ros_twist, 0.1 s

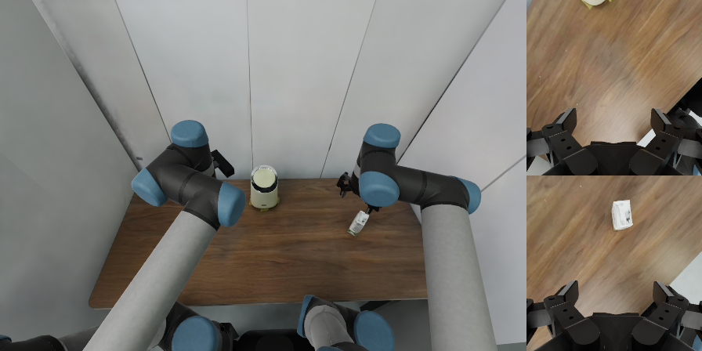R 347 -253 301, 0 -10 -100, -75 -66 6, 85. L 348 227 320, 4 1 -100, -79 -61 -4, 85. Camera -63 73 926, 65 -3 -76, -3 -100 1

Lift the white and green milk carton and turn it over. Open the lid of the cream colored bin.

right_twist: {linear: {x: 0.103, y: -0.026, z: -0.111}, angular: {x: -0.87, y: -0.04, z: -1.04}}
right_gripper: {position: 0.085}
left_twist: {linear: {x: 0.111, y: -0.108, z: -0.058}, angular: {x: 0.36, y: -0.11, z: -1.27}}
left_gripper: {position: 0.085}
